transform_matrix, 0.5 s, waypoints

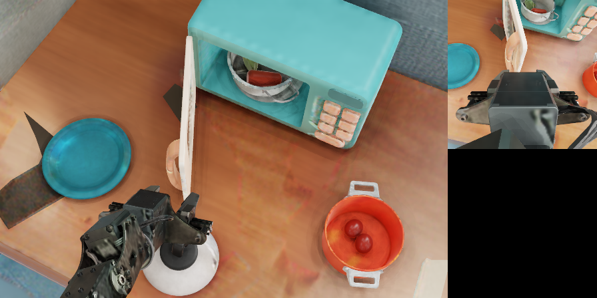R 260 52 109, 70 9 -71, 26 -96 14, 31. Camera 82 -108 768, 36 20 -91, 49 -87 0
matrix: 0.668 0.258 0.698 0.260 0.280 -0.956 0.086 0.052 0.690 0.139 -0.711 0.109; gripper: 0.031

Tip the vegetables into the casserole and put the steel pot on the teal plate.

matrix: 0.164 0.521 0.838 0.313 0.825 -0.538 0.174 0.009 0.541 0.663 -0.518 0.094; gripper: 0.024
